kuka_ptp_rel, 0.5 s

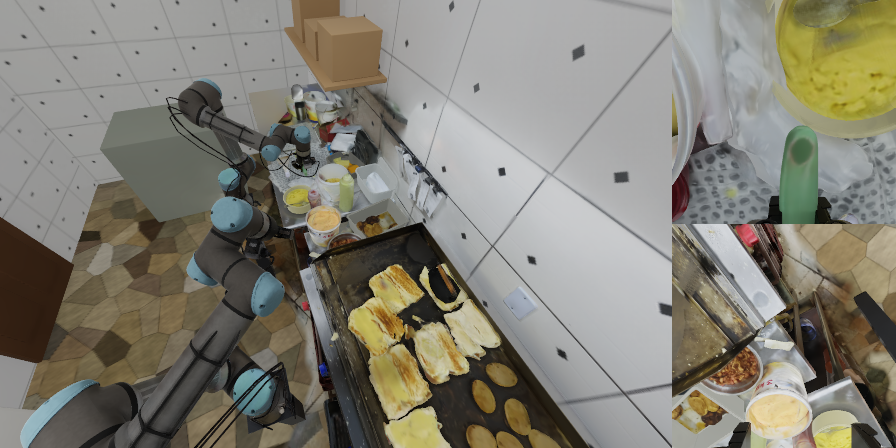R joints 126 -120 102 -99 -79 -19, 187 -146 550, 26 42 -87, -85 53 0, 65. L joints 59 -99 121 -102 -74 -122, 406 507 248, 0 32 -95, -100 0 0, 21. Camera 203 -687 1232, 20 59 -78, 95 -32 0

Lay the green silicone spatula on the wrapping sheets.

L: PTP_REL {A1 15.88, A2 7.90, A3 4.62, A4 -17.63, A5 1.23, A6 16.63}
L: GRIP(0.0)
